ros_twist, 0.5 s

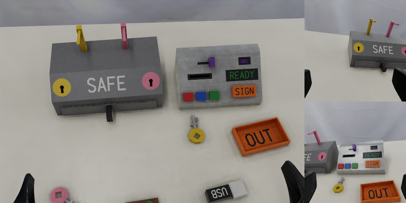R 191 -235 211, 95 25 -18, 21 -95 -22, 99. L 182 283 190, 98 -6 -19, -3 -99 15, 99. Camera -16 37 729, 55 -2 -84, -4 -100 0

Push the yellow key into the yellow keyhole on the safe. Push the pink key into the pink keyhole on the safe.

right_twist: {linear: {x: -0.002, y: 0.003, z: 0.004}, angular: {x: 0.00, y: 0.02, z: 0.01}}
right_gripper: {position: 0.056}
left_twist: {linear: {x: 0.012, y: 0.002, z: -0.025}, angular: {x: -0.20, y: 0.52, z: 0.08}}
left_gripper: {position: 0.056}
